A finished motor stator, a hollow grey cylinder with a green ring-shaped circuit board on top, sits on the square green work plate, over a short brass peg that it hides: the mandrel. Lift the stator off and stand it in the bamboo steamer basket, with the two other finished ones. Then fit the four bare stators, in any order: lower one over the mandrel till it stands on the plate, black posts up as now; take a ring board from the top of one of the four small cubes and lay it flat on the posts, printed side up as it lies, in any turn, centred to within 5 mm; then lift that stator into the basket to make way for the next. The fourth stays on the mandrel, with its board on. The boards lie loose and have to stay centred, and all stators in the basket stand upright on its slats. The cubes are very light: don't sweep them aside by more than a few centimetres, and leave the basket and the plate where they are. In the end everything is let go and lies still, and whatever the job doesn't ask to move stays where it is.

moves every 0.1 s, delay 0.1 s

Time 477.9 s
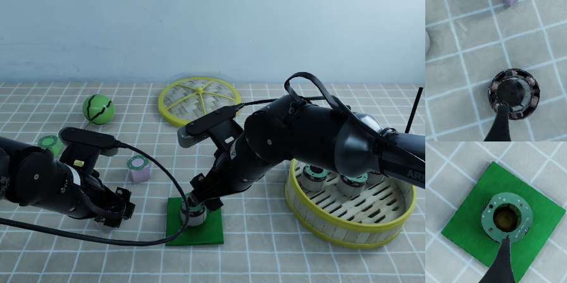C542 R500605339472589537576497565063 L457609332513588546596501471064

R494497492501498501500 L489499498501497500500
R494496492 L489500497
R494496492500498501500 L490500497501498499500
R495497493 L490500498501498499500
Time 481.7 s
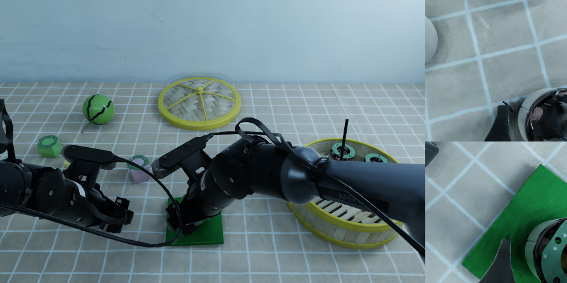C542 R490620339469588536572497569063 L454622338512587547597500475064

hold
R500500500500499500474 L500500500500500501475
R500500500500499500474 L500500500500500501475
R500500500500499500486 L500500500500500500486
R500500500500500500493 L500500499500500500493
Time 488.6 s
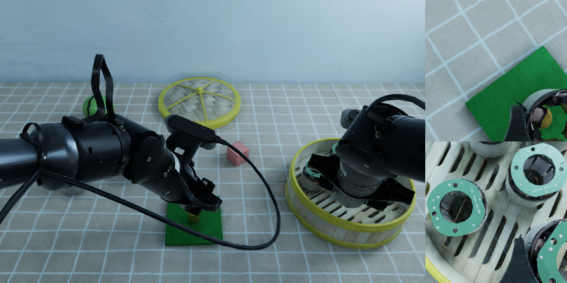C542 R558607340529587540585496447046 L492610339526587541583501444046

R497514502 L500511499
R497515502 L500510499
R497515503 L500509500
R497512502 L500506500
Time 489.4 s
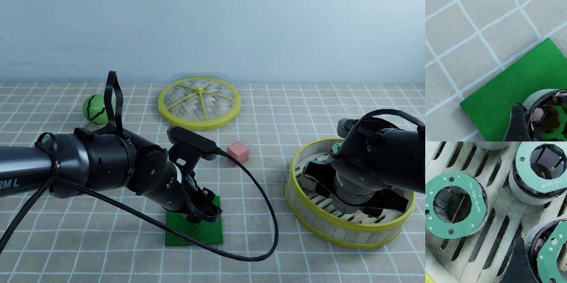C542 R558612340529587540585496447046 L492616338526588540583501444046

R497515503 L500510500
R497515503 L500509501
R498514502 L500507501
R498511501 L500505500
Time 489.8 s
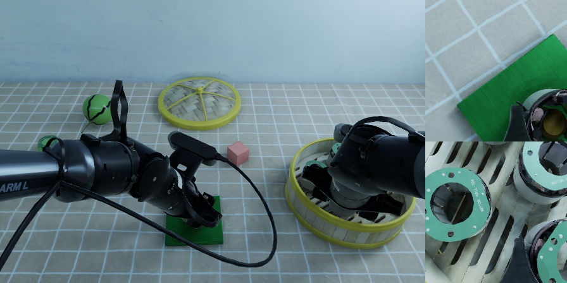C542 R557615341529587540585496447046 L493619339526588540583501444046

R498508501 L500502500
R498506501
R498506501
R498506501
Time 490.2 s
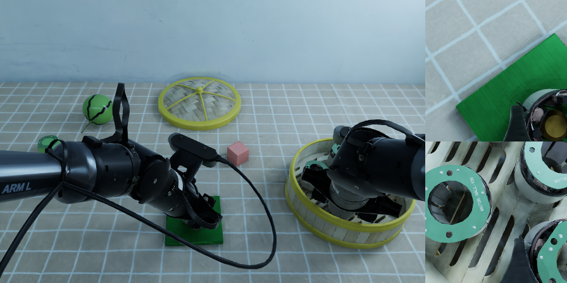C542 R557616341529587540585496447046 L493619339526588540583501444046

R498505501
R499503500
R499502500
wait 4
R499501500500500500515 L500500500500500500514
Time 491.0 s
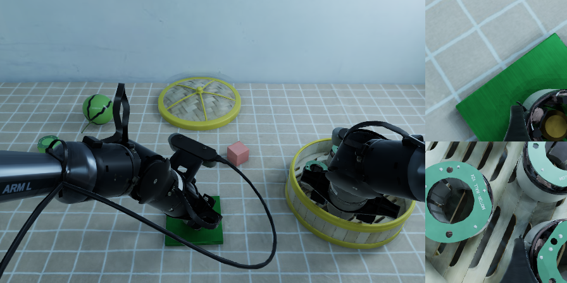C542 R557616341529587540585496447048 L493619339526588540583501444048

R500501500500500500515 L500500500500500500513
R500501500500500500510 L500501500500500500509
L499501499
R501500498 L499501498
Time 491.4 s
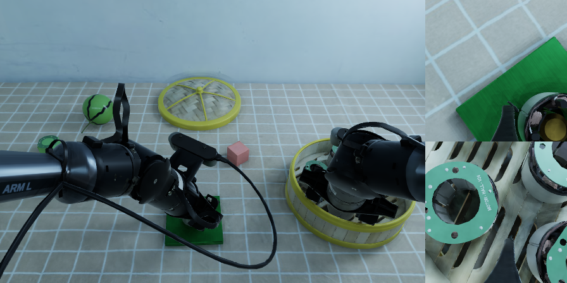C542 R557617341528587540585497448059 L493619339527587541583501444057

R502500498 L499502498
R502497499 L499492498
R502493501 L499483499
R502488501 L496469501499498500500
R501484501 L495458504500496500500
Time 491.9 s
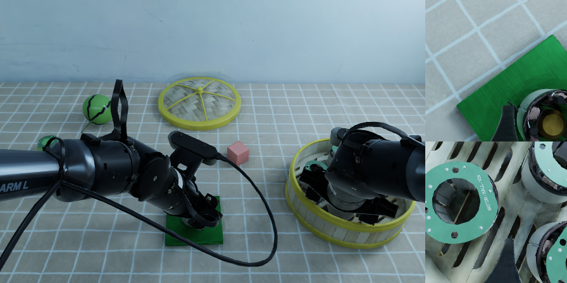C542 R557616342528587540586496449059 L493614339526588540583500445057

R501484501 L495464504500496500500
R501479501 L487475509500489500500
R501474501 L479484515500483501500
R501470500 L473491519500478501500
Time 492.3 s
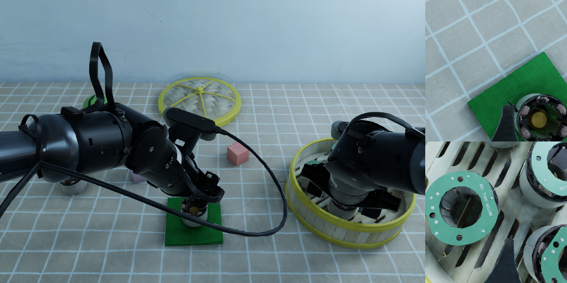C542 R557612342529587540586495449059 L491606341523588542588500453057

R500469499 L471493522500476501500
R499473497 L471497522500475501500
R498477495 L471501522500475501500
R497482494 L470504521499475502500
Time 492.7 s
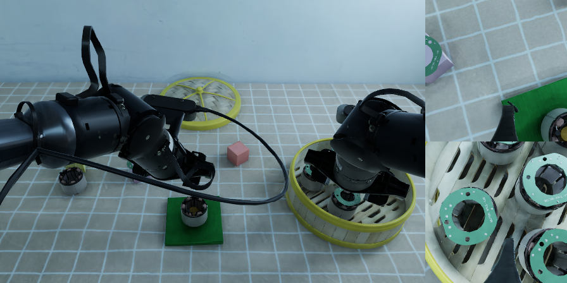C542 R557605342529587540585495448059 L484604348511587548597500478057

R496484494 L470505521499475502500
R495486494 L470504522499475502500
R494487494 L470504521499475502500
R494488495 L471504520499477502500
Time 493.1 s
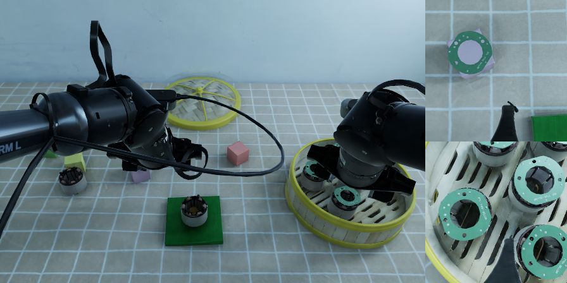C542 R557602340530587539585495447059 L476605355498587549600500505057

R494489495 L473504517499480502500
R495490496 L477504514500483502500
R496491497 L483503509500489502500
R496492497 L486504507499491502500
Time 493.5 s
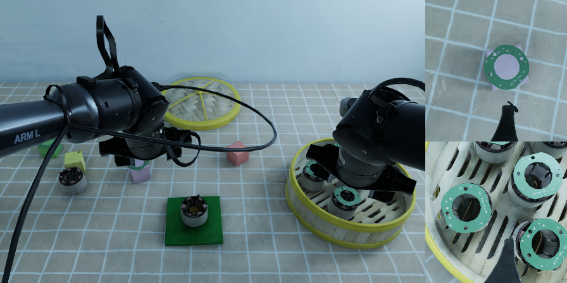C542 R556601340530587539585495447059 L470606359488587548597500525057

R496492497 L486504507499492502500
R496492497 L486504507499491502500
R496492497 L486504507499491502500
R496493497 L486504507499492502500
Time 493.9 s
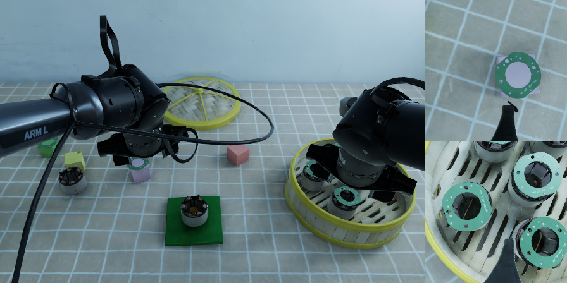C542 R556601339530587540585495448059 L468606361485587546595500532057

R496493497 L486504507499492502500
R496493497 L487503506500493502500
R496493497 L489502504500495502500
R497494498 L491502502499497502500
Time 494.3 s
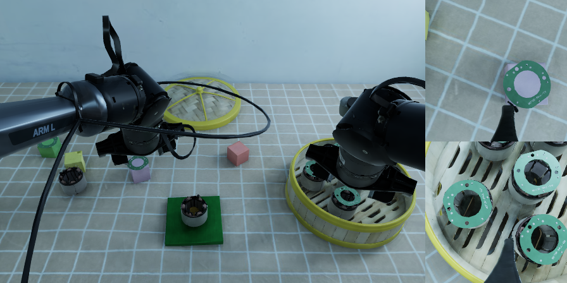C542 R556600339529587540585495448059 L467607363482587546593500538057

R498496499 L492501502499498502500
R499498500 L493501501
L493501501
L494501501
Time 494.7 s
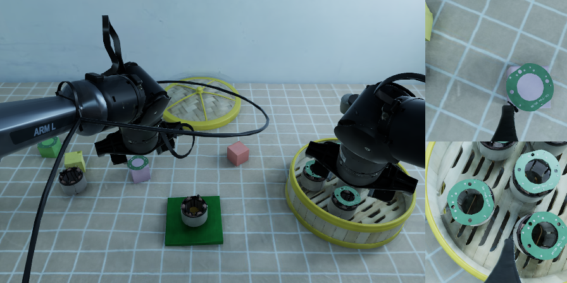C542 R555599339528587540585496447059 L465607363480587545592501539057

L496501501
hold
hold
hold
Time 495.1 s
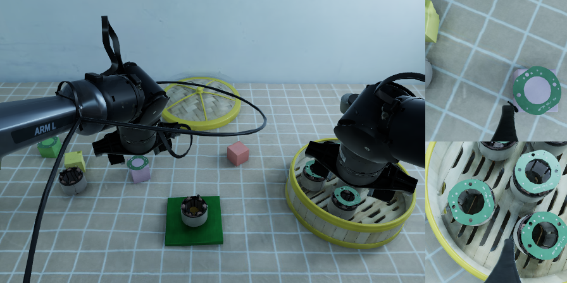C542 R555599339528587540585496447059 L464608363479587544592502539057

hold
L499503502
L498506503
L496512507
L497515509
L498515510
L499513509
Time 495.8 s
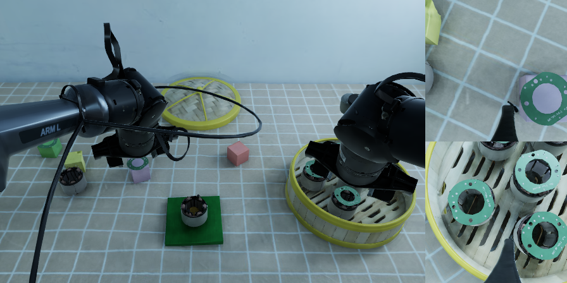C542 R555599339528587540585496447059 L462613365478588543592503540057

L500510508
L500508508
L501507507
L501507507
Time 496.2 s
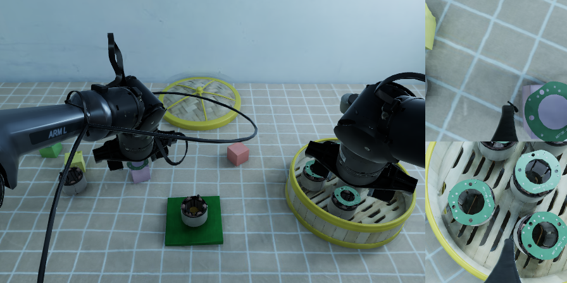C542 R555599339528587540585496447059 L462616367478588543592503540057

L501507507
L501505506
L502503505
L502500504
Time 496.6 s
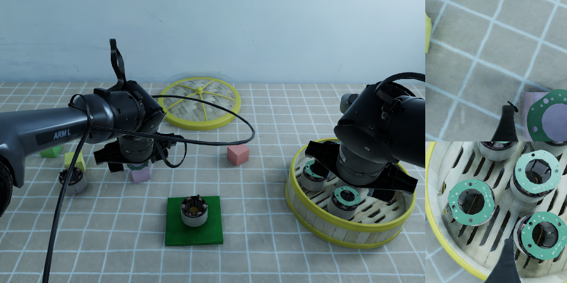C542 R555599339528587540585496447059 L461618368478588543592504540057

L503499503
L503499503
L502499502
L502499502
hold
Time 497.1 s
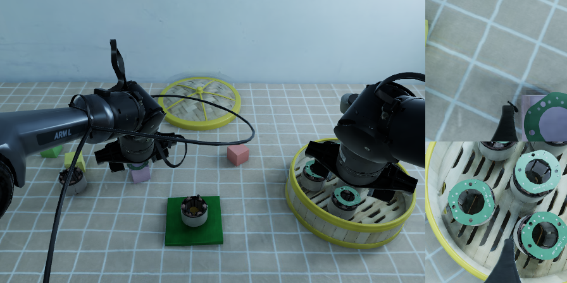C542 R555599339528587540585496447059 L462618368479587544592502539057

hold
hold
hold
L500500500500501501477
L500500500500501501477
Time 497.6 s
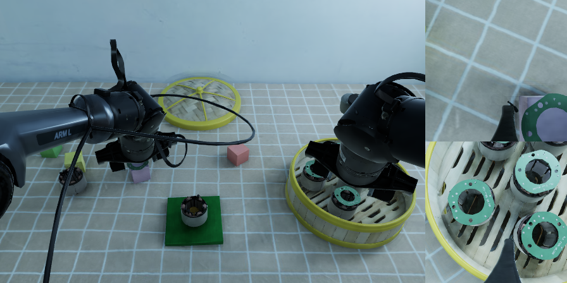C542 R555599339528587540585496447059 L462618368479587544592502539047

L500500500500500500488
L500501499500500500494
L500501499500500500494
L500501499500500500494
L500490498499501500504
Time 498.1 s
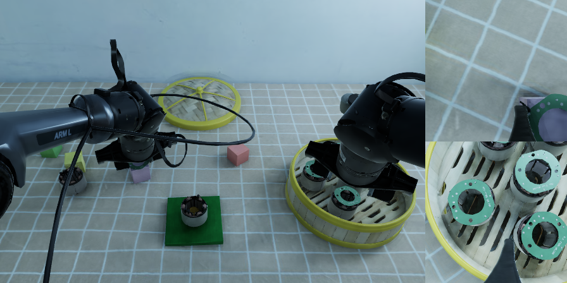C542 R555599339528587540585496447059 L462618369479587545592502539042

L500480498
L507472488500508500500
L514465478500515500500
L518472470500521500500
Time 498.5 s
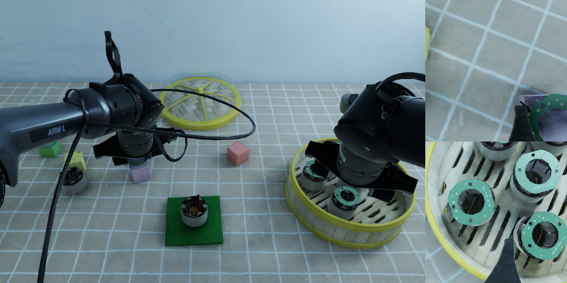C542 R555599339528587540585496447059 L463610365483587547595502531042

L524483466499525500500
L527492465499526499500
L527494465499526499500
L527493465500526499500
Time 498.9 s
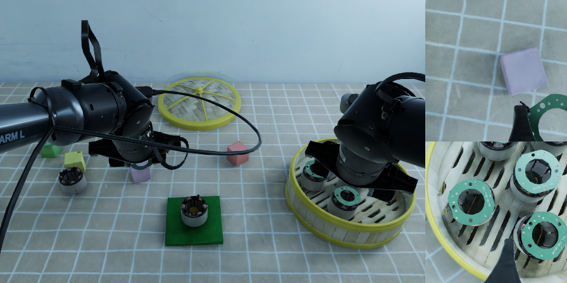C542 R555599339528587540585496447059 L469607356494588548600503507042

L527492465501526499500
L527492465501527499500
L526493466500527499500
L525495467500525499500
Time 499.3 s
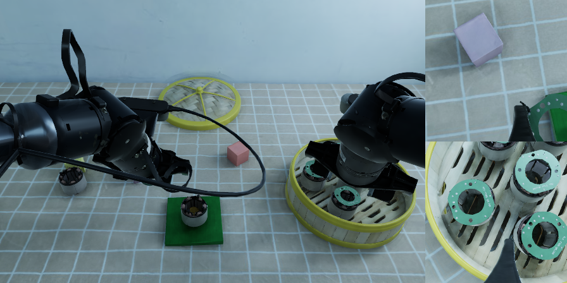C542 R555599339528587540585496447059 L476605345508588548598503478042

L523496470500522499500
L520498475500518499500
L516500480500515498500
L513502483500512498500
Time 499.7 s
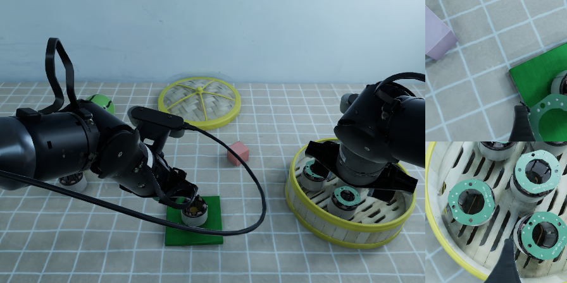C542 R555599339528587540585496447059 L482605336519588544590502457042

L511502486500509498500
L510502488500508499500
L509501490501507499500
L508501490501507499500
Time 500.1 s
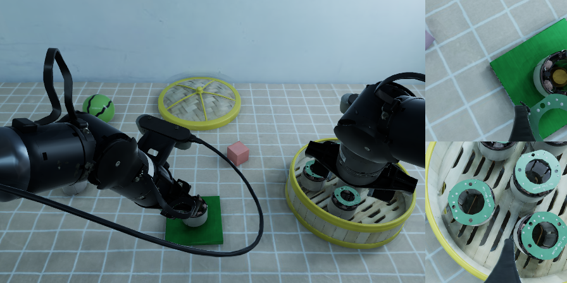C542 R555599339528587540585496447059 L484606333522588542587502450042

L508501490501506498500
L508501490500506498500
L507499493500504498500
L505498495
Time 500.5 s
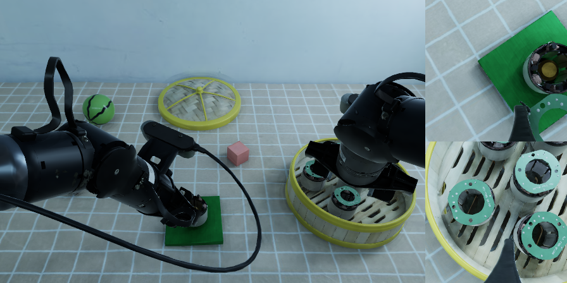C542 R555599339528587540585496447059 L485607331525588541584501445042

L504497496
L504497497
L504497497
L504498497
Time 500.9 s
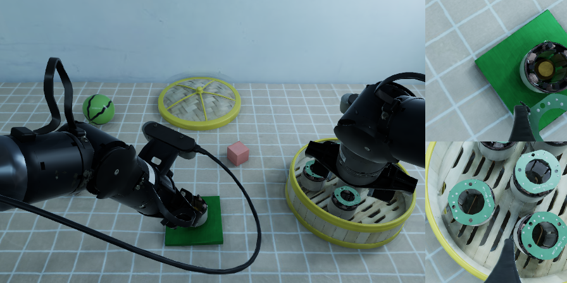C542 R555599339528587540585496447059 L485607331526588541584501445042

L503498497
L501499498
hold
hold
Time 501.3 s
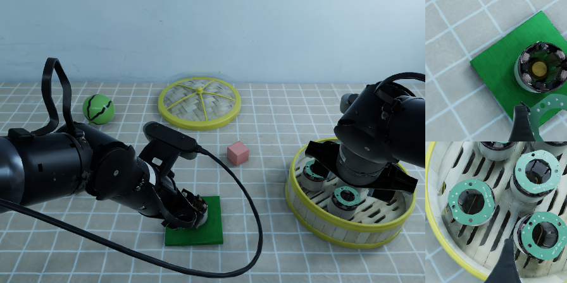C542 R555599339528587540585496447059 L486606330527587541583500445042

hold
hold
L507501509
L513502517
L512501516
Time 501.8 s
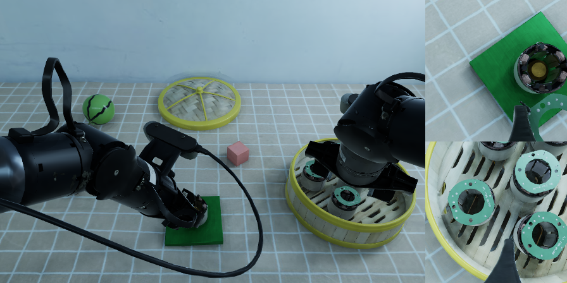C542 R555599339528587540585496447059 L487606332527587541583500444042

L512504515
L510507514
L510507514
L509507512
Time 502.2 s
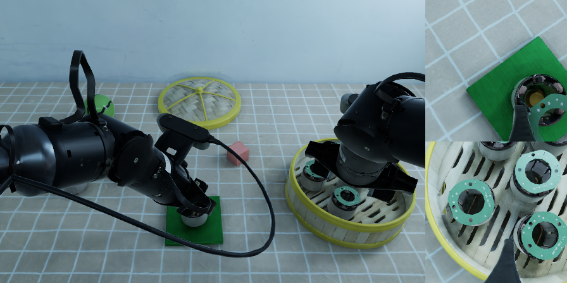C542 R555599339528587540585496447059 L491607337528587542583500444042

L506505508
L503507504
L501510502
L500512502
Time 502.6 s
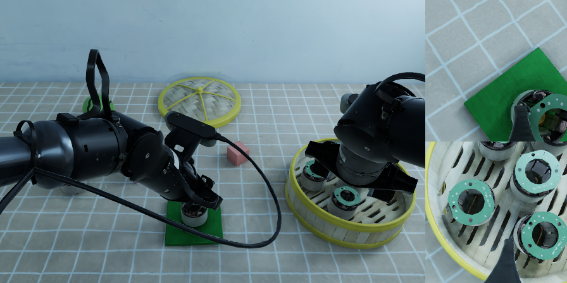C542 R555599339528587540585496447059 L493608338527587541583500444042

L500513502
L500513502
L500512501
L499510500
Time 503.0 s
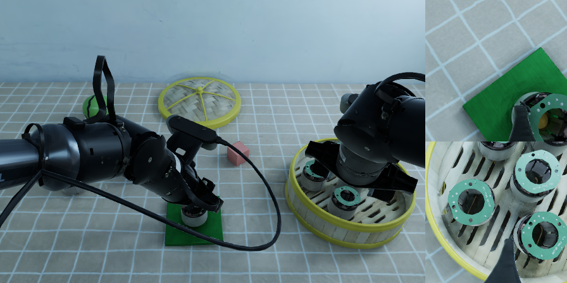C542 R555599339528587540585496447059 L493610339528587541583500444042

L499508500
L499507500
L499506500
L499506500
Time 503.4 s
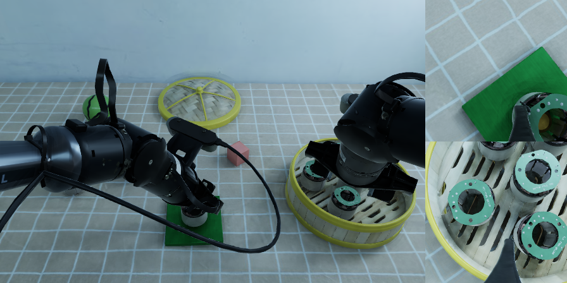C542 R555599339528587540585496447059 L493611339527587541583500444042

L499505500
L500503500
hold
hold
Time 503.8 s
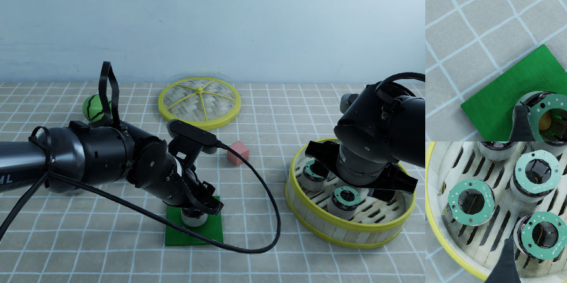C542 R555599339528587540585496447059 L493612339527587541583500445042

R500500500500500500505 L500501500500501501524
R500500500500500500505 L500501500500501501524
L500500500500501501514
hold
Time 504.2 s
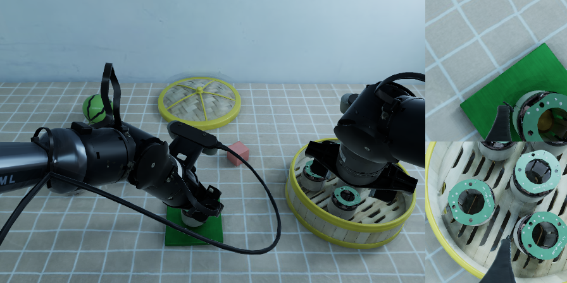C542 R555599339528587540585496447063 L493613339527588540583500444064

hold
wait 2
R495501500500497500500 L499488501
R490501499500494500500 L499478501
R479502499500487500500 L486476504501496499500
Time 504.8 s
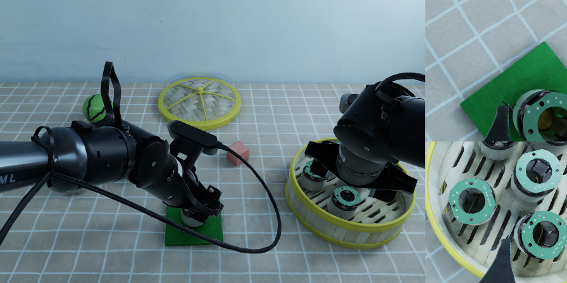C542 R554599338528587540586496449063 L493612339526588539583501444064

R471503498500481500500 L473475506501492499500
R464504498500477501500 L463483509501490499500
R462505498500475501500 L456493509501488500500
R462506497500475501500 L454500508500487500500
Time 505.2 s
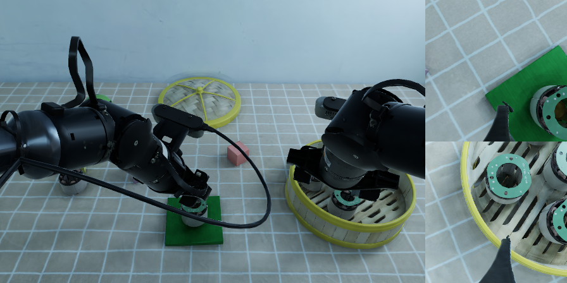C542 R543599338517587546596496473063 L482606341522588542588501452064

R462506496500475500500 L454502507500487499500
R461506496499475500500 L455500509501487499500
R461507496499475500500 L456499510502488499500
R461508497499475500500 L457499510502488498500
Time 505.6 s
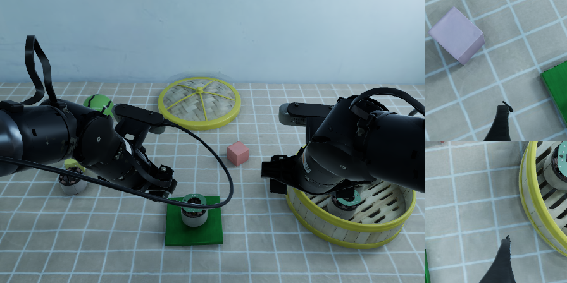C542 R532600336506588548600496496063 L470607344516588544593501463064

R459507499500475501500 L456499510502488499500
R459506500500475501500 L456499509502488499500
R458506499500475501500 L457499509502488499500
R458505499500475501500 L457499509502488499500
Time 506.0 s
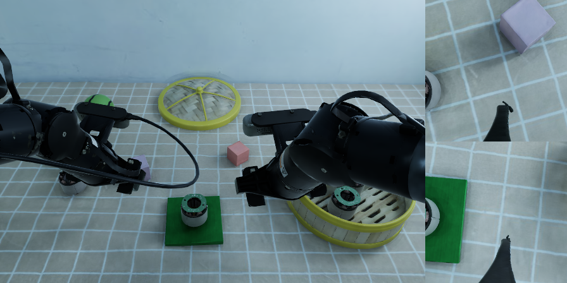C542 R519602335491588546596496527063 L454608347509588546597501477064

R458506499501475501500 L457499509502488499500
R471504500501482501500 L471499506502492499500
R474504500501484502500 L473499505501493499500
R475503500500485502500 L475500504501493499500
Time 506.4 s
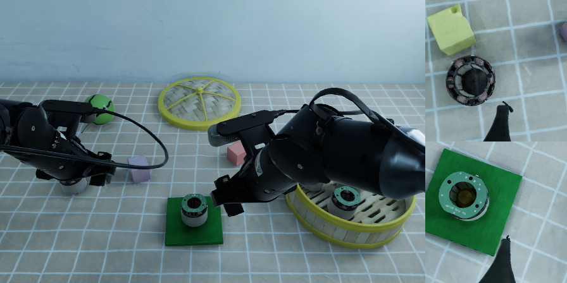C542 R510603335481588543588496548063 L443608350505588547599502486064

R474503501500485501500 L475501504501493499500
R481503501501490501500 L481501503501494499500
R484503501501492501500 L485501504501495499500
R485503501500492501500 L486501504501495499500
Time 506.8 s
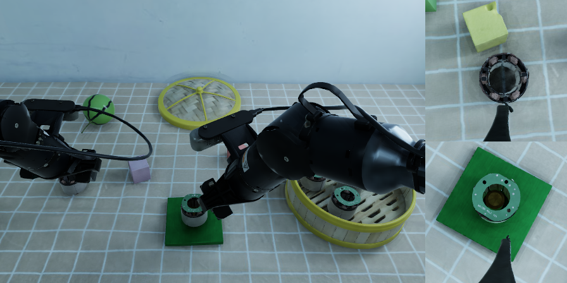C542 R504603334476588540582496558063 L437608350502588548600502492064

R485503501500492501500 L486502504501495499500
R486503501500493501500 L487501504501496499500
R489503500500494501500 L488500505501496499500
R489503500500495501500 L488500505501496499500
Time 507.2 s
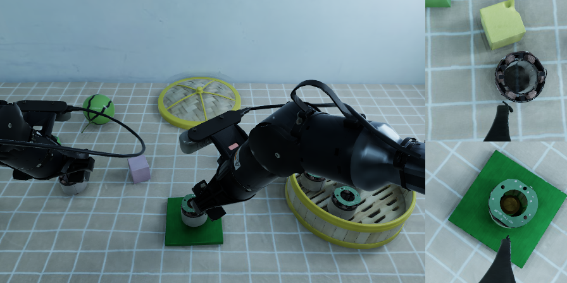C542 R501604335472588538577497564063 L434609351501588547600502495064

R490503500500495501500 L489499505502496499500
R490503501500495501500 L489499505502496499500
R493503501500497501500 L493499504502497499500
R495503501 L495499504
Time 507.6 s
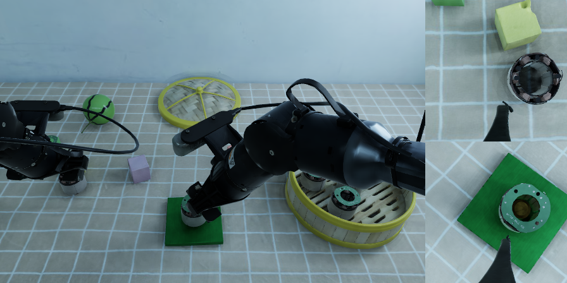C542 R499604334470588537574497568063 L432609351500588548600502498064

R497503501 L497499503
R497502501 L497499503
R497502501 L497499503
R497502501 L498499503
R498501501 L498499502
